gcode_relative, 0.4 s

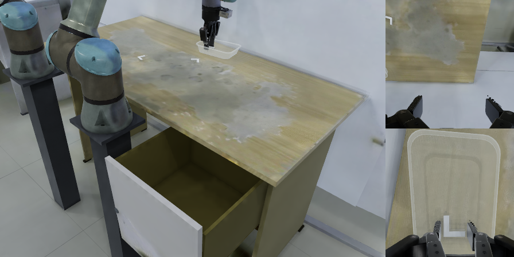R 626 -100 24, -1 0 -100, -98 -21 1, 41. L 372 297 423, 49 2 -87, -3 100 0, 88. Camera -457 -972 578, 61 53 -58, 67 -74 3

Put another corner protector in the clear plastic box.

T1 G91 G1 X-30.7 Y-11.6 Z50.1 A-0.1 B-0.3 C6.7 S49.8
